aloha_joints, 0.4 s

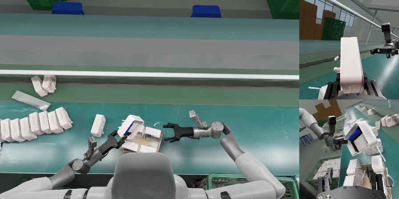R joints 21 64 -50 -96 66 -1 65, 315 -96 269, -3 100 -7, 94 0 -34, 72. L joints 9 73 52 -113 -65 -46 -20, 313 124 239, 63 -77 13, -76 -58 30, 43. Camera 22 1 1258, 44 -1 -90, 1 -100 2
[0.155, 1.283, 0.901, -1.966, -1.138, -0.806, -0.352, 0.59, 0.373, 1.114, -0.865, -1.670, 1.154, -0.025, 1.132, 0.99]

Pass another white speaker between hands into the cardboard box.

[-0.098, 1.086, 0.828, -1.772, -1.258, -0.342, -0.932, 0.00, 0.386, 1.106, -0.862, -1.660, 1.166, -0.010, 1.162, 1.00]
